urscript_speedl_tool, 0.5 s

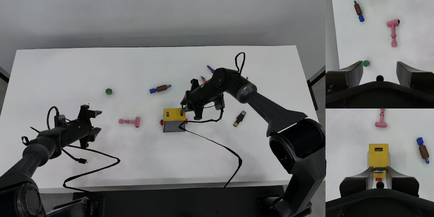R 65 782 326, -49 87 -2, -4 0 100, 20. L -250 784 274, 31 78 55, -11 60 -79, 58. Camera 954, -2 93 38, 100 2 0

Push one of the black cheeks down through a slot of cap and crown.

speedl(in_tool([-0.001, -0.001, 0.001, 0.00, 0.00, 0.00]), a=5) # right
rq_move(255) # right
speedl(in_tool([0.000, 0.000, 0.000, 0.00, 0.00, 0.00]), a=5) # left
rq_move(105) # left
